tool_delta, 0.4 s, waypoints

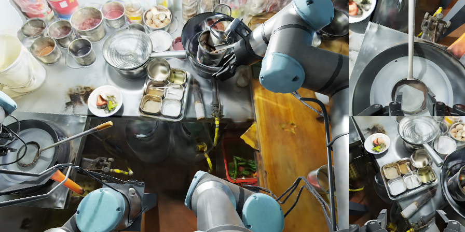R 153 545 393, -36 91 22, 53 0 85, 77. L -625 727 178, 7 100 2, 23 0 -97, 41. Camera 988, -1 93 38, 100 1 0

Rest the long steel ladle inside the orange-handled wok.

R500500500500500500499 L499500498500500500501
